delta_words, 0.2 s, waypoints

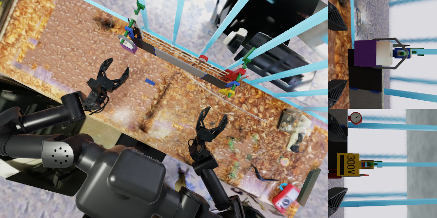R 265 770 -21, 43 -18 88, 90 0 -44, 82. L -216 818 221, 47 26 84, 87 1 -49, 88. Camera 996, 0 100 -2, 100 0 0

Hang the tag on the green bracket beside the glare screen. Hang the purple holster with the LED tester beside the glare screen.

R left 2 down 1 near 3 tipaway 0 close 1 L left 1 near 3 cw 1 open 1
